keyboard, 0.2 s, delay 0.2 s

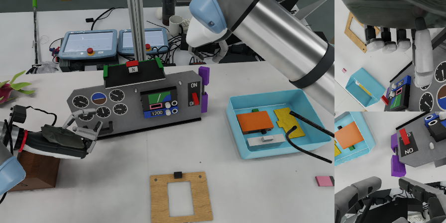R 132 495 510, 20 97 10, -95 17 25, 27, tips -7 84 235, -4 133 226, -24 81 150, -42 83 144, -64 89 139. L -229 616 358, 61 14 78, 29 88 -37, 32, tips 5 87 231, 2 141 223, 19 91 151, 38 92 152, 53 88 141. Camera 794, 0 85 53, 100 -1 0

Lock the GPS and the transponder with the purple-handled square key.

R> f28 w17 k4 e6 z10 L> z8
